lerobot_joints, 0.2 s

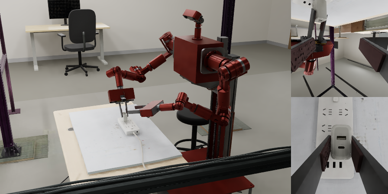R joints 146 -83 -117 -63 58 97 -59, 437 -103 73, 1 53 -85, 100 -2 0, 27. L joints -71 -109 134 -119 1 44 -153, 413 9 149, 66 -71 -25, 73 68 0, 75. Camera 938 1679 870, -32 -88 -34, -94 34 0
{"right_j1.pos": 146.0, "right_j2.pos": -82.8, "right_j3.pos": -117.4, "right_j4.pos": -62.8, "right_j5.pos": 58.2, "right_j6.pos": 96.6, "right_j7.pos": -59.2, "right_grip.pos": 29, "left_j1.pos": -71.1, "left_j2.pos": -108.6, "left_j3.pos": 133.7, "left_j4.pos": -119.3, "left_j5.pos": 0.6, "left_j6.pos": 43.8, "left_j7.pos": -153.3, "left_grip.pos": 80}

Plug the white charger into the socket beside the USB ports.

{"right_j1.pos": 145.5, "right_j2.pos": -82.8, "right_j3.pos": -117.4, "right_j4.pos": -62.3, "right_j5.pos": 58.0, "right_j6.pos": 95.9, "right_j7.pos": -59.6, "right_grip.pos": 0, "left_j1.pos": -71.1, "left_j2.pos": -108.6, "left_j3.pos": 133.7, "left_j4.pos": -119.3, "left_j5.pos": 0.6, "left_j6.pos": 43.8, "left_j7.pos": -153.3, "left_grip.pos": 81}
